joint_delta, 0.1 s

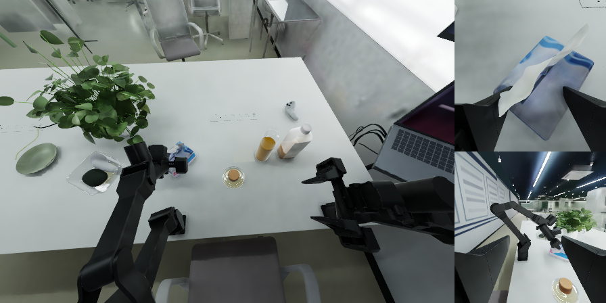R joints 72 13 21 -2 -14 1, 31 -76 293, 6 99 10, 100 -6 0, 70. L joints 17 54 24 -22 12 16, 251 347 68, 63 -3 -78, -6 -100 -1, 69. Camera -1 114 603, 46 -3 -88, -7 -100 0

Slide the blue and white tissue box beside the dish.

R502510502497500499500 L490474488475508513501
